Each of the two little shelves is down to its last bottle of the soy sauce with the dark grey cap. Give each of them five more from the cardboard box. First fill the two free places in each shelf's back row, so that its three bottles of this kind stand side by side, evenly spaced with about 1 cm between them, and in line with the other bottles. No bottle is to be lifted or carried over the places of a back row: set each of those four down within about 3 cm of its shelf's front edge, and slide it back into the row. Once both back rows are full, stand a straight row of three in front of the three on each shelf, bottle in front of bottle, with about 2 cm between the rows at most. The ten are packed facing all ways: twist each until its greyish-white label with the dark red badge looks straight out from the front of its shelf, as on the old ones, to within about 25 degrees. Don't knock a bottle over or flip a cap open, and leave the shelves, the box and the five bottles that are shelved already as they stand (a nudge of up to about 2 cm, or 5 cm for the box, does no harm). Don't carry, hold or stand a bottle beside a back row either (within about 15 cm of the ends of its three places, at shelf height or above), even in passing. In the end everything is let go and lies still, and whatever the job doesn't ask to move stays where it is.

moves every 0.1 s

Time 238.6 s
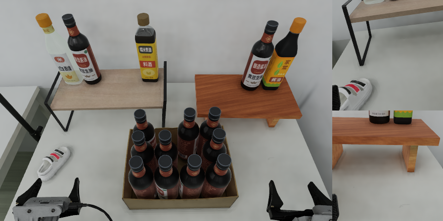C552 R574641298506518598600497494094 L423639299492522597599511506094

R500499499492500497460 L504503499492502497460
R500498499484499494460 L508505499484503495460
R488480501477492494471 L524495500477512496472
R476459504475485495490 L539482501474521498491
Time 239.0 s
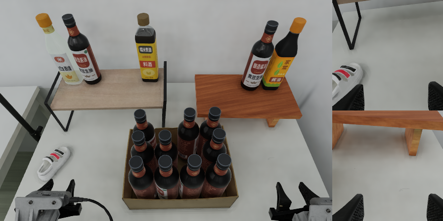C552 R573640298503536593600492499052 L427640299499540592600508497053

R460448506475477497500 L556471500475532499500
R450447507476470498500 L564467498477537498500
R442452505479465499500 L569464494481541497500
R438456501482462499500 L570461491484543496500
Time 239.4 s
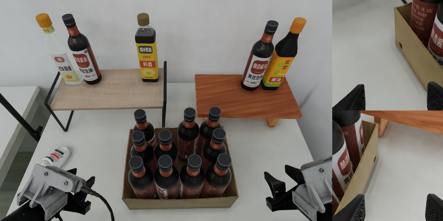C552 R558624300477559578594494532051 L446629298532561573591503458052

R437461496487460500500 L568458488489544493500
R438464491489460501500 L567455486492544490500
R447470488492466502500 L556460486497538491500
R454473487495471502500 L545465487499532493500
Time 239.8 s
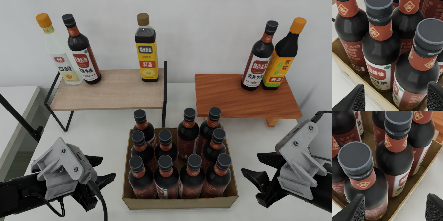C552 R541614300452567557575498566051 L462616297560563550566497425052

R466479488497479503500 L533474488500524495500
R474483490498484503500 L526479488500519495500
R482488491498490503500 L519486487499513495500
R487491491499493503500 L515490486497509494500
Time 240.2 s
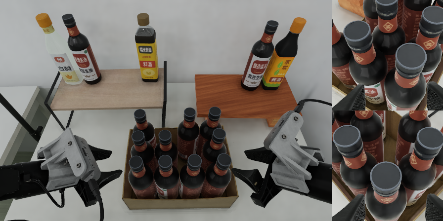C552 R535610299446567550567498575051 L466612298566562543555500417052

R490493491498495503500 L514492486496507494500
R492493492498496503500 L513492486496506494500
R492493493498496503500 L513492487496506494500
R492493493498496503500 L512492487496506494500
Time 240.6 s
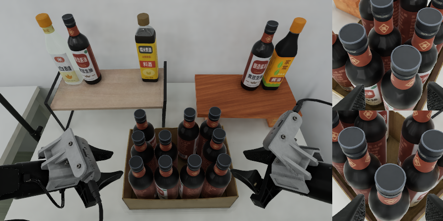C552 R534610298444567549565499576051 L467611297568561541553498415052

R493495494499497502500 L510494489497505495500
R496497495 L507496492498503496500
R498499498 L504498496
L502499498
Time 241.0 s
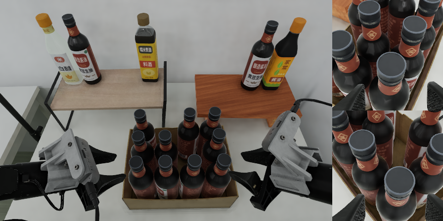C552 R533609297442567547563500577051 L469610295571560538550495414052

hold
hold
hold
R496507504502497503500 L505508503502503499500
R492514508504494506500 L511515506503506497500
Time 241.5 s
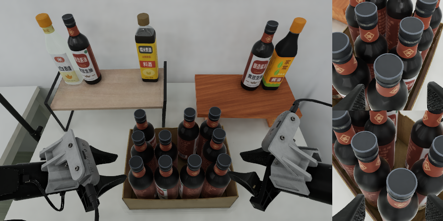C552 R532609297441566546562501578051 L470610295572559537549495413052

R488523512507489511500 L516525509507511493500
R487527514509486514500 L518532512509514490500
R484528511510484517500 L518532510509513489500
R481527506510484518500 L518529506507511489500
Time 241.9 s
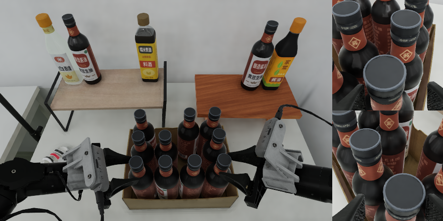C552 R528618301425552541549501587051 L476621298582549529534498406052

R482520501507486516500 L516521503503507492500
R484513498505488513500 L514513499501505495500
R488505496502492509487 L511505495500504497486
R491501493500494506487 L507502493499504498486
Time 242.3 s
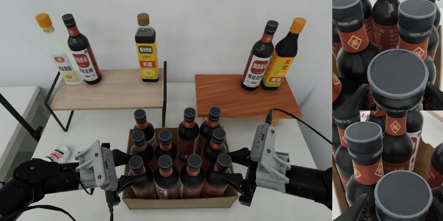C552 R525623304418543539542498591042 L479626301585544529533500405042

R492499491498496505468 L505501491498504498468
R492500491497496505474 L505501490498504498474
R490483492500496508483 L507484492500503494486
R488467493504496511483 L509469493502503491487
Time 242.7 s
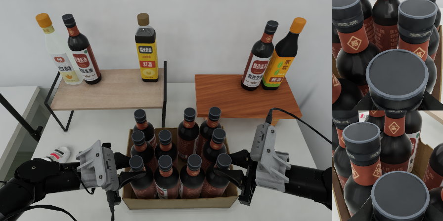C552 R525623304418542539542498591030 L480626301585544529532501405027

R490457494504500510483 L506459495503499492487
R493450494504503509490 L503449496504496493490
R497427492505509508490 L498427498506489493490
R500408490507512508490 L493408500509484493490
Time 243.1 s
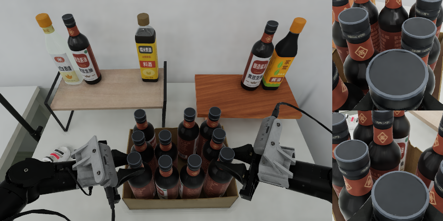C552 R527616306423544546550498587030 L479618301582545535539500408027

R501399488507514509490 L490396501510480492490
R501400487507514510490 L488392502511478490490
R511418495506517509490 L482405504511478490490
R522434504506520508490 L475417507511478490490
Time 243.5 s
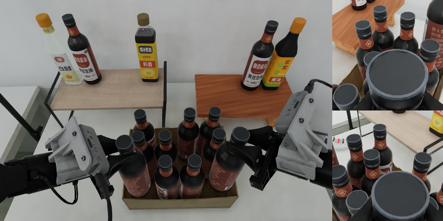C552 R529595305430543557563500577030 L477598300575546547553500415027

R540449522509526507490 L462432518513476491490
R553455537512532505490 L453441527515474492490
R552452547515535505490 L444441547518467492490
R548446553518536506490 L440437563521461492490
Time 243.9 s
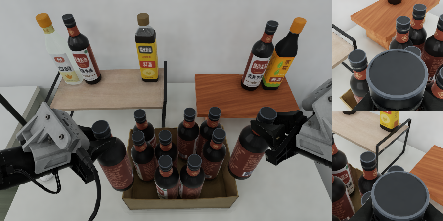C552 R544591316451545575583499556030 L465594307562548562571499430027

R534437553522533507490 L447424572525460492490
R522428549525529508490 L453415576528460491490
R512426544526526507490 L463409572530464491490
R508424540527523507490 L471404566532468491490
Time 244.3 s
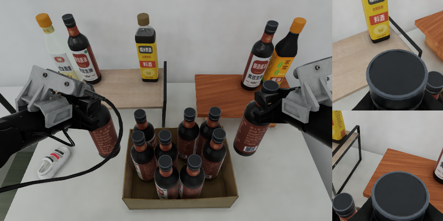C552 R549590332476546586596497528030 L455591330534549580592502460027

R513426543526526505490 L472403563531468493490
R517426546525529502490 L472400561531468495490
R524422552526535501490 L467398563532466497490
R529418554526540500490 L463397563532465499490
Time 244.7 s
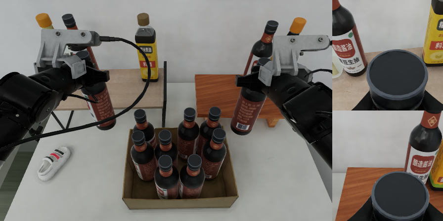C552 R551589348505546589600497496030 L449587350503549587600503495027

R530420548527539500490 L464404557532468500490
R532424540527537499490 L464412548531472502490
R531429523526527497490 L469419531530481504490
R531432510524519495490 L472421517529488505490
